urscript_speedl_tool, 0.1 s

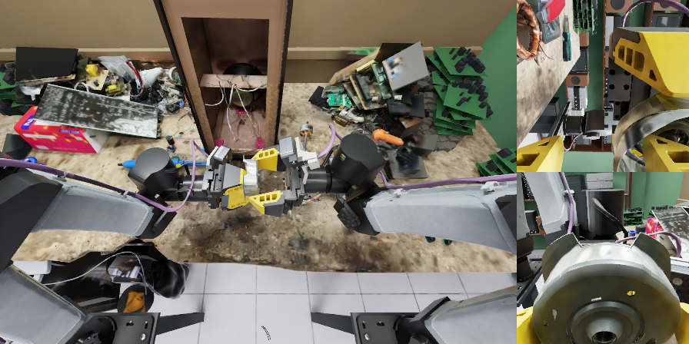R -7 366 210, -100 1 0, 0 2 100, 76. L -20 404 211, 100 2 1, 2 -100 2, 47. Camera 556, 0 85 53, 100 0 0

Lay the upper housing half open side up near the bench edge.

speedl(in_tool([0.000, 0.000, 0.000, 0.00, 0.00, 0.00]), a=5) # right
rq_move(160) # right
speedl(in_tool([0.000, 0.000, 0.000, 0.00, 0.00, 0.00]), a=5) # left
rq_move(133) # left
